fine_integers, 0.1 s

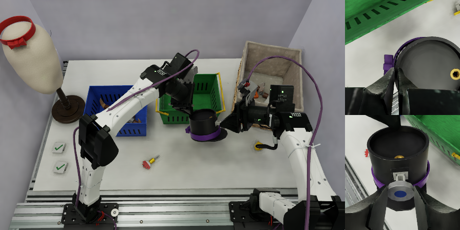R 257 -183 232, 43 78 -45, 71 -60 -37, 35. L 324 -67 196, 23 -50 -83, -36 -84 41, 5. Camera -162 3 941, 53 0 -85, -1 -100 0
25742,-18283,23226,-20841,-6988,-9918,3527,32418,-6718,19552,25895,-4032,4419,488

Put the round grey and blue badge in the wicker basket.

24380,-19692,24465,-20880,-7412,-10075,0,32669,-6171,19388,26056,-4081,4475,0
